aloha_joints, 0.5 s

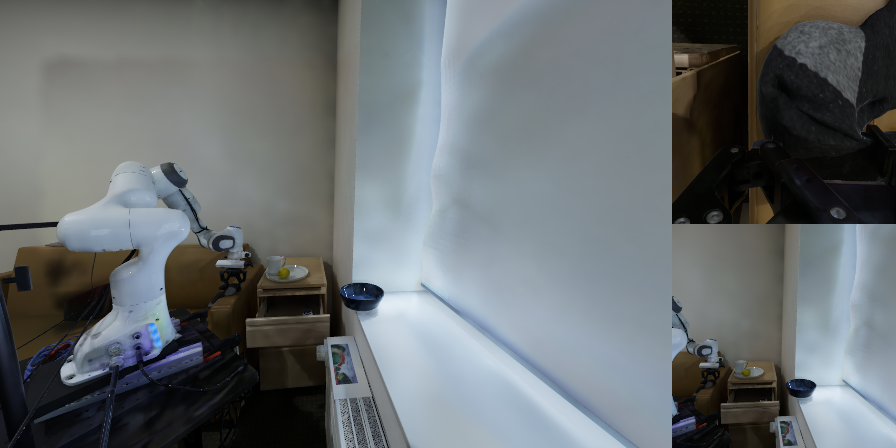R joints 76 54 -35 -108 57 140 -43, 446 381 177, -7 3 -100, -70 71 7, 63. Camera -118 -785 702, 78 61 -13, 62 -79 2
[1.322, 0.949, -0.613, -1.882, 0.991, 2.452, -0.745, 0.71]

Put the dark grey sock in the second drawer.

[1.309, 0.964, -0.602, -1.871, 1.015, 2.489, -0.774, 0.00]
